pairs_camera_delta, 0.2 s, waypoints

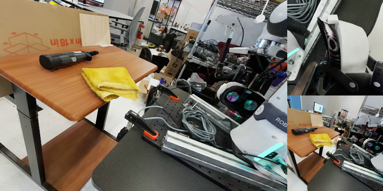R 394 -3 593, -34 87 35, 14 -32 93, 80. Camera 253, 30 -81 -51

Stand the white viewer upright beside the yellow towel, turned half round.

position x=+15 y=-40 z=-25 rotation rx=+0.3 ry=+0.2 rz=+0.4 grip=-40
